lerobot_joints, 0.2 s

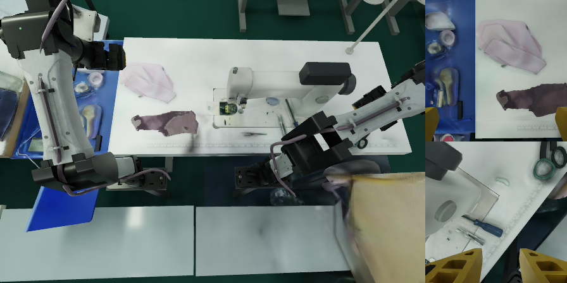R joints -66 83 92 -84 -11 -7, 144 -476 261, 28 -16 -95, -82 -56 -15, 28. L joints 12 76 98 -84 6 12, 272 270 326, 49 0 -87, -2 -100 -1, 94. Camera -129 -1 840, 31 -5 -95, -2 -100 5
{"right_j1.pos": -66.0, "right_j2.pos": 83.2, "right_j3.pos": 91.8, "right_j4.pos": -83.7, "right_j5.pos": -10.9, "right_j6.pos": -7.3, "right_grip.pos": 30, "left_j1.pos": 12.1, "left_j2.pos": 76.0, "left_j3.pos": 98.5, "left_j4.pos": -84.0, "left_j5.pos": 6.1, "left_j6.pos": 11.7, "left_grip.pos": 100}

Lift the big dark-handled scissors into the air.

{"right_j1.pos": -69.2, "right_j2.pos": 88.5, "right_j3.pos": 91.9, "right_j4.pos": -81.3, "right_j5.pos": -11.3, "right_j6.pos": -6.4, "right_grip.pos": 30, "left_j1.pos": 12.1, "left_j2.pos": 76.0, "left_j3.pos": 98.5, "left_j4.pos": -84.0, "left_j5.pos": 6.1, "left_j6.pos": 11.7, "left_grip.pos": 100}
